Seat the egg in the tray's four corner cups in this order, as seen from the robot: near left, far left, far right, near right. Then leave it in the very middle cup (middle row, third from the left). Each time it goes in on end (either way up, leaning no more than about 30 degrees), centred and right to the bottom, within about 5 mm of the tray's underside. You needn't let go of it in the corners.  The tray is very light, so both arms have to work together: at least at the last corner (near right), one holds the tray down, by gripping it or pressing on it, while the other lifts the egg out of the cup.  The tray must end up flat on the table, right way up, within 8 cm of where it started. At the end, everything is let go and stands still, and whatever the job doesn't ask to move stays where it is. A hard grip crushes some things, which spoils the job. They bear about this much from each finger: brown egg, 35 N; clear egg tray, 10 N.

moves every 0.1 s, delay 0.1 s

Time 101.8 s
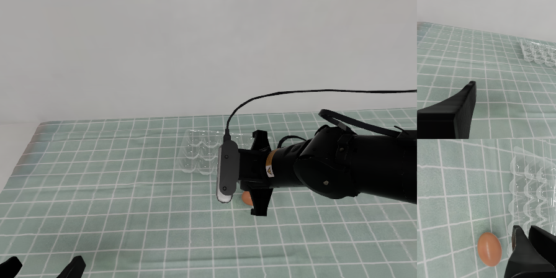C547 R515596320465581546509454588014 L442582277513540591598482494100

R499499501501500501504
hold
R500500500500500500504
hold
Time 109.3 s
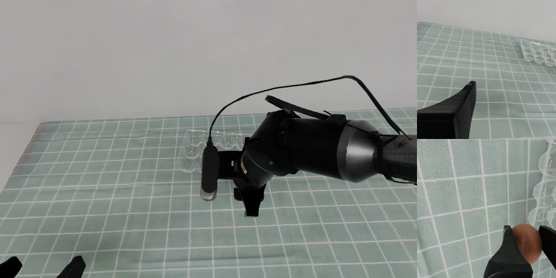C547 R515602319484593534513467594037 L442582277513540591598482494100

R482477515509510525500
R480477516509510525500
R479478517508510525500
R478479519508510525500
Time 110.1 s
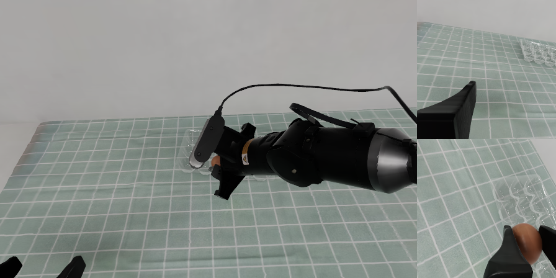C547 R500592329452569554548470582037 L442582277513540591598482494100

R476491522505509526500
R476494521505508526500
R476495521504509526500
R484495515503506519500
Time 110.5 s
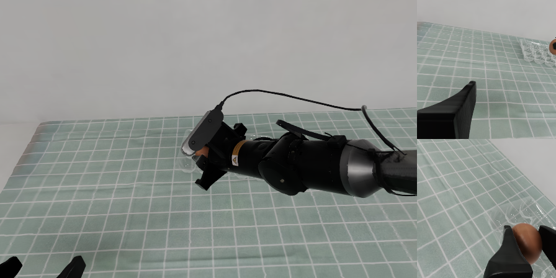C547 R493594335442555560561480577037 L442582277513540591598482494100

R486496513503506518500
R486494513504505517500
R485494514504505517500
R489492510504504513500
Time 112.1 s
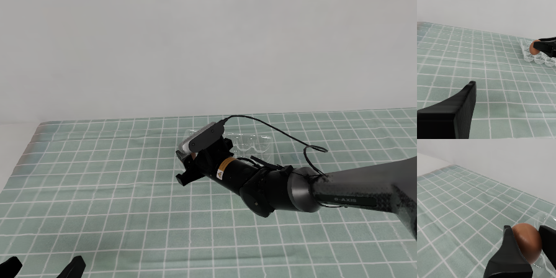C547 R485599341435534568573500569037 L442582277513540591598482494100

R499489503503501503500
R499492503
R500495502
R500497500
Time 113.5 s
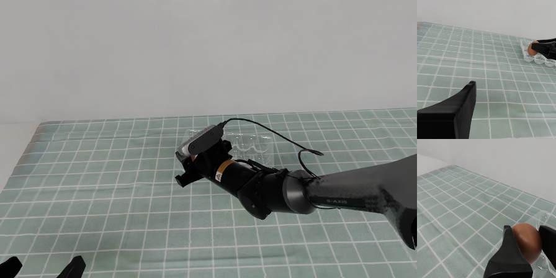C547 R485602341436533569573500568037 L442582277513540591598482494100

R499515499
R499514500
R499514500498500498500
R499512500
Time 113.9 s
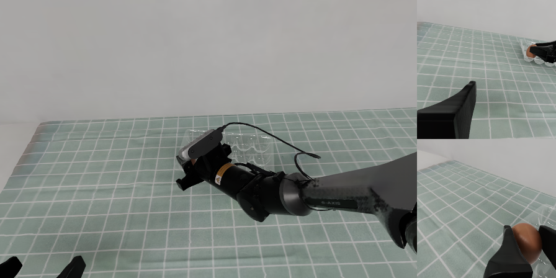C547 R485605341436535568573500568037 L442582277513540591598482494100

R499510499
R500508499
R500507499
R500506499
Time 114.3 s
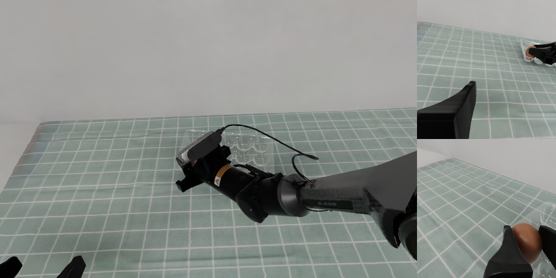C547 R485606341436536568573500568037 L442582277513540591598482494100

R500506500
R500506499
R500505499
R500504500
R500503500
hold
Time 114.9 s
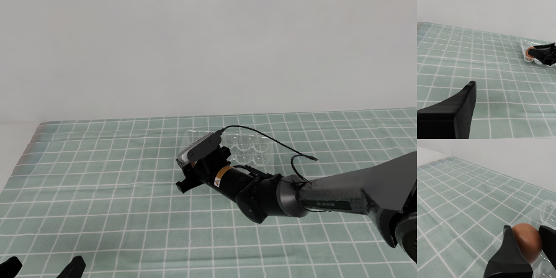C547 R484607341436536568573500568037 L442582277513540591598482494100

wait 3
R499486501502500501500 L504502505494502503460
R498471502504500503500 L507504510488504506460
R498469502504500504500 L508501511489505506460
R498459502505500506500 L514498518490507507460
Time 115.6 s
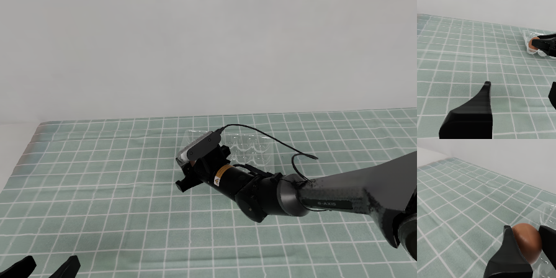C547 R484603341436534569573499569037 L443585278512550586599486494054

R498454502506500506500 L519501525488510508460
R499460505505500506500 L524502533490512509467
R500469507504501504500 L527501537493513509483
R501478508502501503500 L527501537496513508500
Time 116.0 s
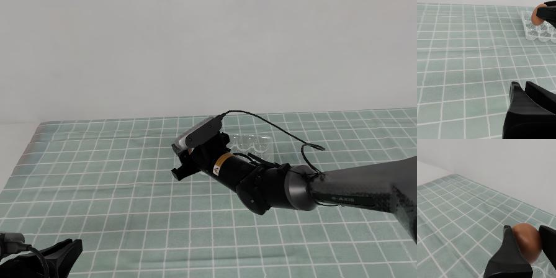C547 R483593343434528570573499568037 L450587286516564576599493485001

R503484515502502502500 L527502537498512506500
R505487524501504502500 L528503538500512504500
R507488531501505501500 L529503538501511502500
R510496538500506500500 L521500527502508501500
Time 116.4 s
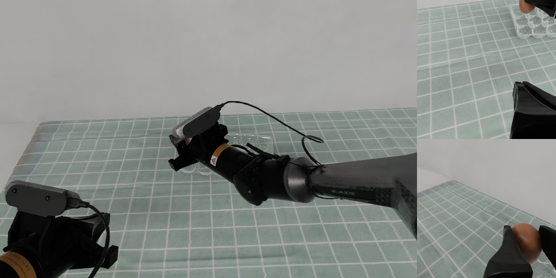C547 R482590348435526572574500567037 L457589298521567571596498473001

R511501542499506499500 L512498515502505500500
R512506541498506499500 L506499506501503501500
R511509537498505499500 L504498503
R509514525498504499500 L504497503
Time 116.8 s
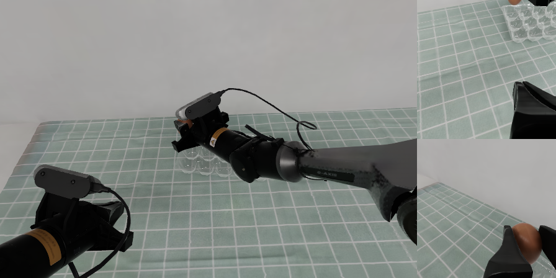C547 R485592360440528575578499563037 L460590301522568570595499470001

R507518515497503498500 L503497503
R505521507497502498500 L502498502
R505520504497501498500 L502499501
R505517503
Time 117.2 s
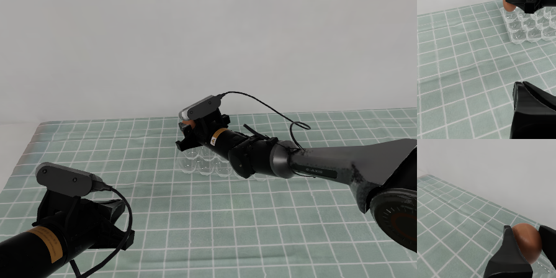C547 R486600362442533574579500561037 L460589301523568570595500469001

R505509503
R505506504499501500500
R505504504
R505504504500501500500
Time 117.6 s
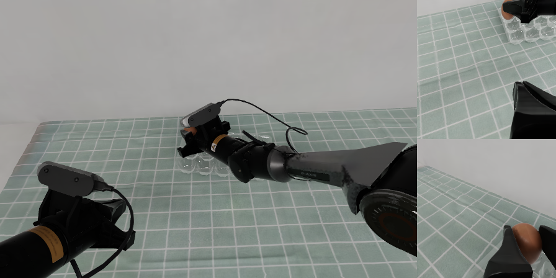C547 R486605362443536574579500561037 L461589301523567570595500468001

R504505503
R504504503500501500500
R504504503
R504502504500501500500
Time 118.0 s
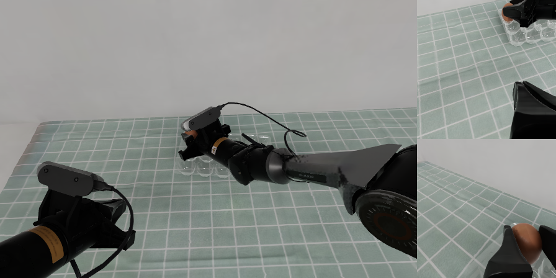C547 R486607362443537573579500561037 L461589301523567570595500469001

R504502504
R504502503
R505502503
R505502503
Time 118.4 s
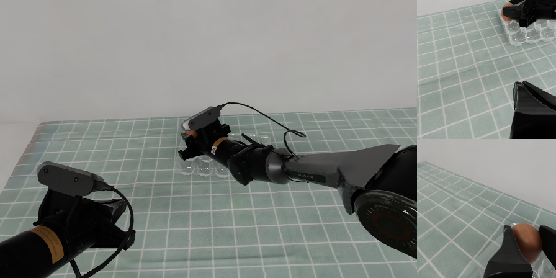C547 R486607362443537574579500561037 L461589301523567570595500469001

R504502503
R504502503
R504501502
R504502502
R503501501
R502501500
hold
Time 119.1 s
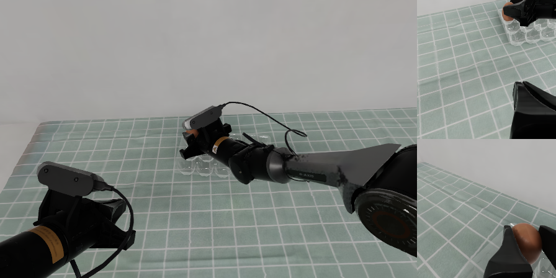C547 R487607363444537574579500561037 L461589301523567570595500469001

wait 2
R499486500502500501500
R498471501504500503500
R498469502504500503500
R497457502505500505500
R496450502507499506500
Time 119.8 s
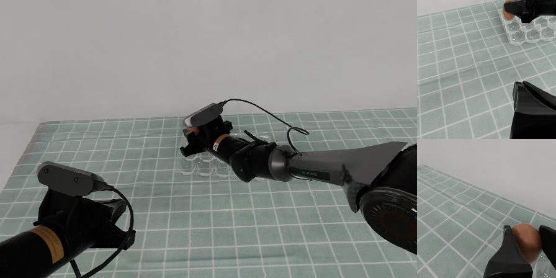C547 R487601364443534575580499561037 L461589301523567570595500469001

R500454501506500505500
R504462500505501505500
R519475497503502503500
R531483496502504502500
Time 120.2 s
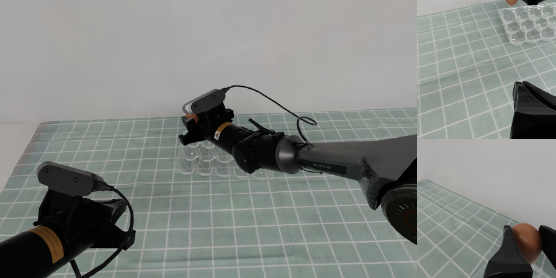C547 R489594364443530577580499560037 L461589301523567570595500469001

R525485498502503503500
R525485498503504503500 L508503512501503499500
R527485497504504503500 L517506524502507499500
R531485495504504503500 L523505533504509499500
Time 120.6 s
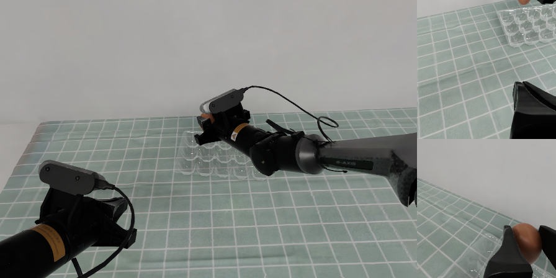C547 R502594362448531580583499555037 L464591306527567569593499464001

R535486496504505503500 L524505536505510499500
R537486497504505503500 L524504537506509498500
R535486497504505503500 L523503536507509498500
R535486497504505503500 L523504536508509497500
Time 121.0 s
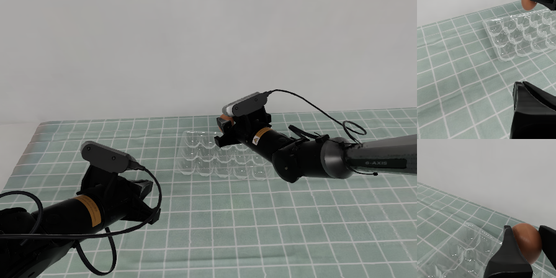C547 R514594361453530583587498550037 L472593316535563569590499455001

R535486496504505503500 L523504537508509497500
R534487496504505503500 L523504537509509497500
R528489497504504503500 L523505536509508496500
R522492497503503502500 L523507536510508496500
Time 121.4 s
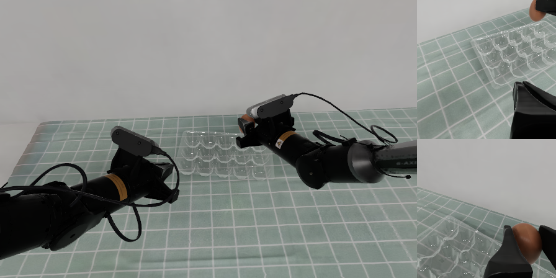C547 R526594360459529586590498543037 L481595328545556570585499447001

R517494497503503502500 L522507536510508495500
R509498497502502501500 L521510535511508495500
R504500498501501501500 L520511534511508494500
R501502499 L519512531511508495500
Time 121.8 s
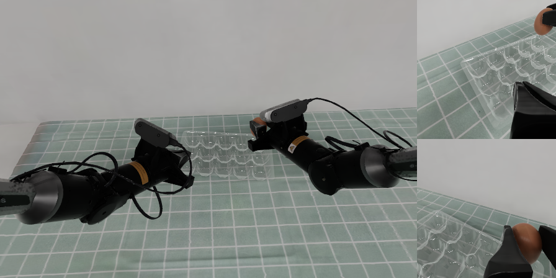C547 R531596359461530587591498541037 L490601340555545570579499438001

R500501500 L513508522508505496500
R499508500499500501500 L505502512505502498500
R499512499498500500500 L500499505503500500500
R498514499498500500500 L497497503
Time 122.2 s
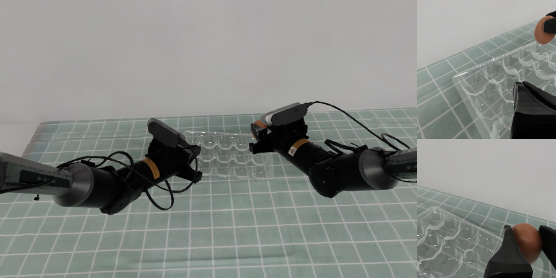C547 R532600359462532587591498541037 L493603344559540570576500435001

R498509499 L497498502
R498507499499499500500 L497498503
R498504499 L497498503
R498504499499500501500 L497498502
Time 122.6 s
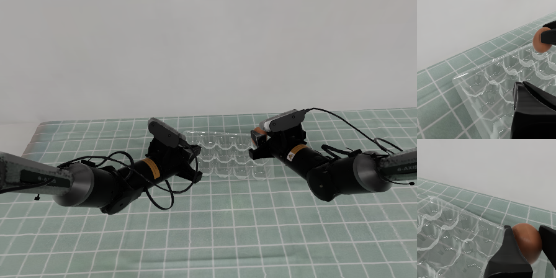C547 R532604358463535586591498541037 L493602344559540570576501435001

R497505499 L497498502
R497505499499499501500 L498499501
R497505499
R497503499500499501500
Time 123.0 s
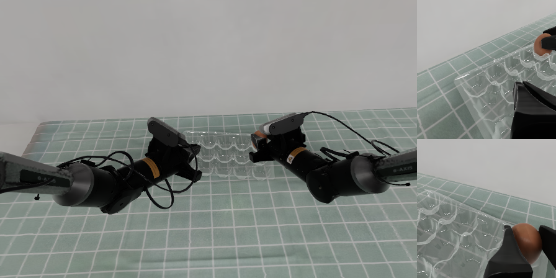C547 R533607358463537585591498541037 L492602345559540571577502436001

R497500499
R497500499
R497500499
R497500499
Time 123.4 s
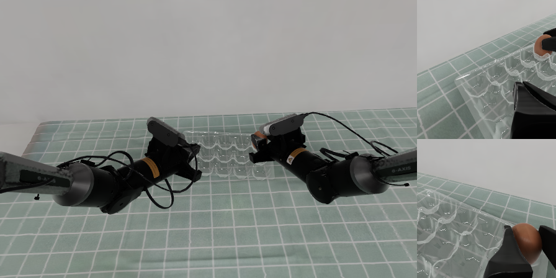C547 R533607358463536585591498541037 L492602345558540571577502436001

R497500499
R497500499
R497500499
R498500499
R498500499
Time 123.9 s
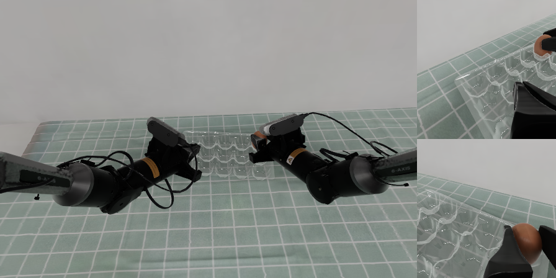C547 R533607358462536585591499541037 L492602345558539571577502436001

R498500499
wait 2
R498485502502500501500 L500506500499501500500
R498470503505500502500 L500513501
R498468504506500502500 L500514501498501500500
R498459504508500503500 L501516500497501501500
R498454504508500504500 L501515501497501501500
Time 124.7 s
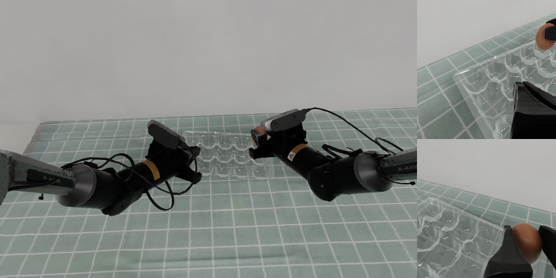C547 R532600359461531587591499541037 L492606344558541570577500436001

R498458499508500503500 L502513501
R498466494507499503500 L502512501498501501500
R496479479504497502500 L502508501
R495487467503496502500 L502505501
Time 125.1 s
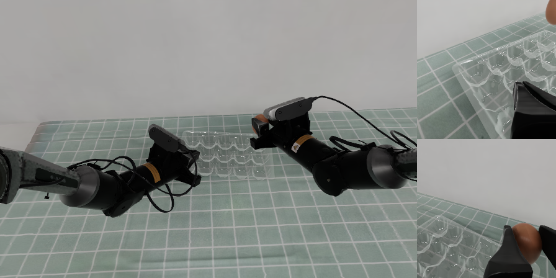C547 R532593355460527587591499542037 L491608344558542569577499436001

R493491460503495501500 L502503501
R492493459503494501500 L502503501
R493496463503494501500 L502503501
R494499467502495501500 L502503501
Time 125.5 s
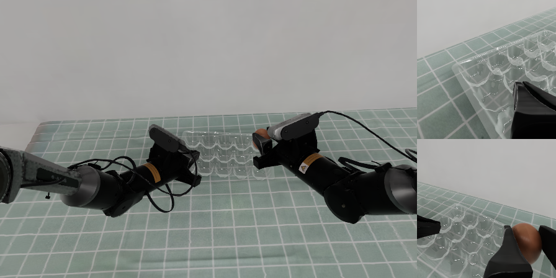C547 R530594342454528585588499548037 L491608345558542570577499436001

R496504478501497500500 L502503500
R498509487499498500500 L501503500
R500512495498499499500 L501503499
R501516498497500499500 L500503499
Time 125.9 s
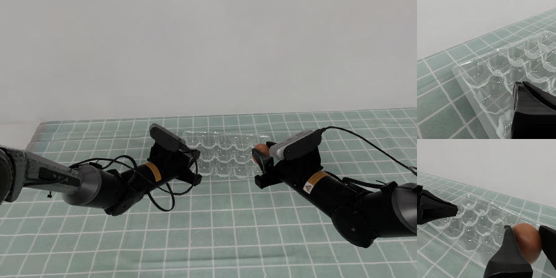C547 R529597337452530583587500550037 L492608345558542569577500436001

R501517498497500498500 L500503499
R500511499 L500502499
R500508499 L500502499
R501506500500500499500 L500502499
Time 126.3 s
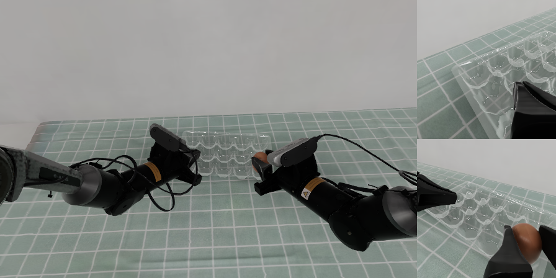C547 R529603336453534581586500550037 L492608345559542569577500436001

R501506500499500499500 L500502499
R501506500 L500502499
R500506499499500499500 L500502499
R500507499 L500502499
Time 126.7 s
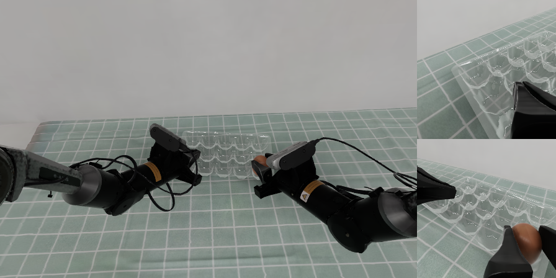C547 R530606336453536581586500550037 L492609345559542569577500436001

R501505500499500499500 L500502499
R501502501
hold
hold
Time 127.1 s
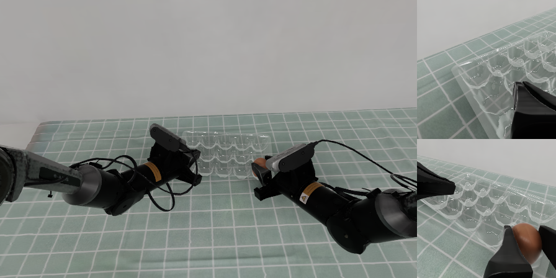C547 R530607336453536581586500550037 L492609345559542569577500436001

hold
R498483502504500502500
R497465505507500504500
R497454505510500505500
R497448505511500506500
R494458506509500505500
R492467507507499503500
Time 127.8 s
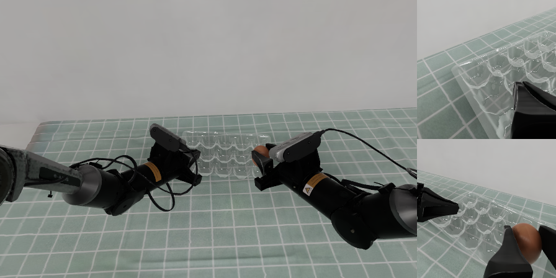C547 R529595337452527583586500550037 L492609345559542569577500436001

R481478514504498502500
R470483520502497501500
R462488524501496501500
R461496525500496500500
